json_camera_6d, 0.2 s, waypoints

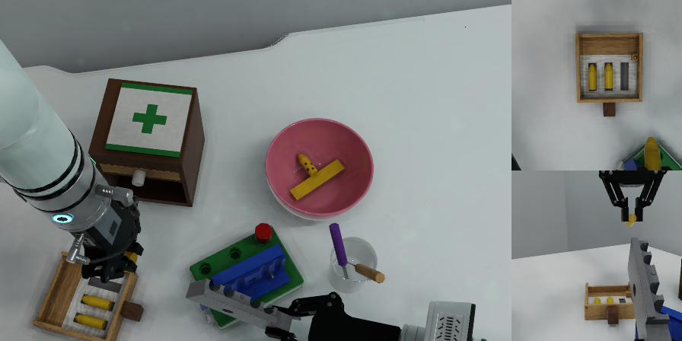R 28 176 706, -93 -12 35, 27 -87 42, 18. L -133 90 641, 12 46 88, 26 -87 42, 12. Camera 806, 0 -43 -90
{"right": {"position": [0.028, 0.176, 0.706], "rotation": [-0.252, -0.479, -0.841, 0.268, -0.869, 0.415], "gripper": 0.018}, "left": {"position": [-0.133, 0.090, 0.641], "rotation": [-0.958, -0.178, 0.223, 0.259, -0.871, 0.418], "gripper": 0.012}}

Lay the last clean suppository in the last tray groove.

{"right": {"position": [0.028, 0.175, 0.706], "rotation": [-0.253, -0.479, -0.841, 0.267, -0.870, 0.415], "gripper": 0.000}, "left": {"position": [-0.162, 0.101, 0.683], "rotation": [-0.965, -0.231, 0.120, 0.261, -0.870, 0.419], "gripper": 0.007}}
